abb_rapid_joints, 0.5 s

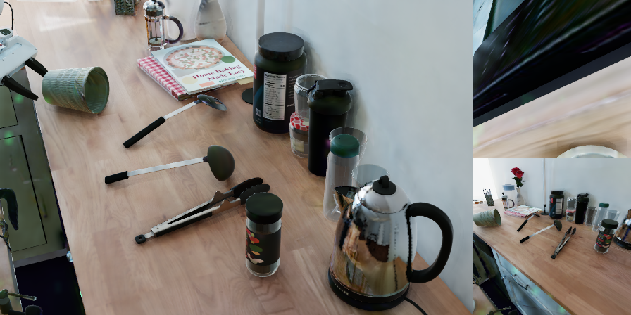R joints 48 33 35 -104 -59 81 13, 289 452 39, 61 -59 -53, 69 73 -1, 86. Camera 154 -1156 893, 33 74 -58, 91 -41 0
MoveAbsJ [48.3,33.0,34.7,-104.1,-59.1,80.7,13.2], vmax, fine, tool0;
g_MoveTo 85.8;

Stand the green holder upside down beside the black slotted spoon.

MoveAbsJ [47.5,33.4,34.3,-107.0,-60.7,84.4,15.1], vmax, fine, tool0;
g_MoveTo 85.7;
